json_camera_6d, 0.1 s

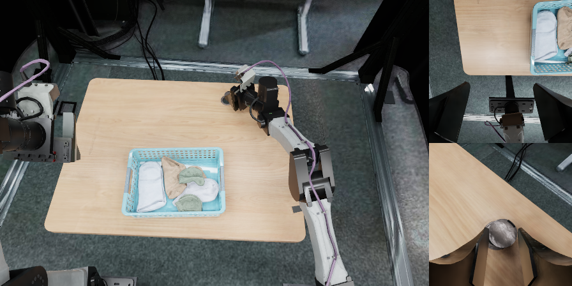R 62 -183 1035, -66 -50 56, 73 -61 31, 38. L -355 22 623, 0 1 100, 100 5 0, 86. Camera 871, 1 -47 -88
{"right": {"position": [0.062, -0.183, 1.035], "rotation": [-0.182, -0.611, -0.770, 0.727, -0.611, 0.313], "gripper": 0.038}, "left": {"position": [-0.355, 0.022, 0.623], "rotation": [0.050, -0.999, 0.008, 0.999, 0.050, -0.001], "gripper": 0.086}}

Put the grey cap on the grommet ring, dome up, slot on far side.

{"right": {"position": [0.056, -0.174, 1.051], "rotation": [-0.180, -0.650, -0.738, 0.743, -0.581, 0.331], "gripper": 0.027}, "left": {"position": [-0.355, 0.022, 0.623], "rotation": [0.050, -0.999, 0.009, 0.999, 0.050, -0.001], "gripper": 0.087}}
